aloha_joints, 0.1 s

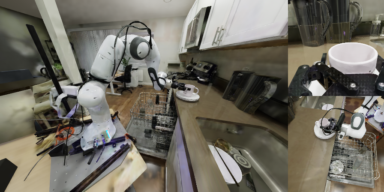R joints -16 33 20 -106 -117 104 -40, 738 -187 103, 50 -87 -4, -87 -50 -2, 88. Camera -19 -501 362, 53 72 -45, 81 -58 1
[-0.272, 0.569, 0.349, -1.858, -2.038, 1.808, -0.705, 0.99]

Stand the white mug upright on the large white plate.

[-0.273, 0.451, 0.368, -1.902, -1.966, 1.818, -0.792, 1.00]
